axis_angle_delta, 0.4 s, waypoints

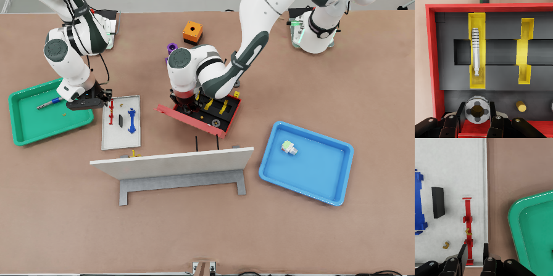R 349 -416 64, 0 -1 -100, 11 -99 1, 26. L 366 -60 37, 0 0 -100, 41 91 0, 36. Camera 850 35 1043, -33 -1 -94, 0 100 -1

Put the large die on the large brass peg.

right position: 1.0 1.8 -1.5; rotation: 0.95 0.15 -0.28 0.8; gripper: 2.6
left position: 0.0 0.0 0.0; gripper: 0.0
